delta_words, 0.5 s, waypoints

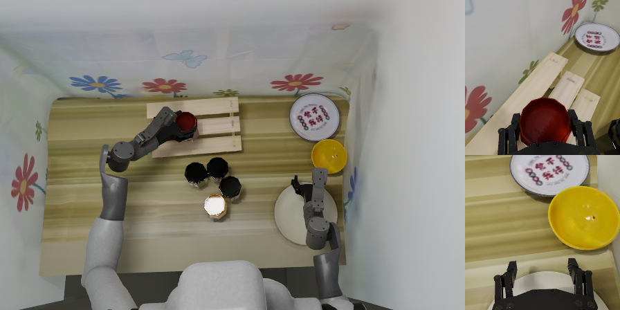R 246 1433 270, 4 67 74, 100 0 -5, 72. L -151 1311 431, 64 51 57, 67 -1 -74, 65. Camera 1502, 0 97 24, 100 0 0

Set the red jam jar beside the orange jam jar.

R right 0 tipaway 0 open 1 L left 2 up 96 near 85 tipaway 1 cw 4 close 22
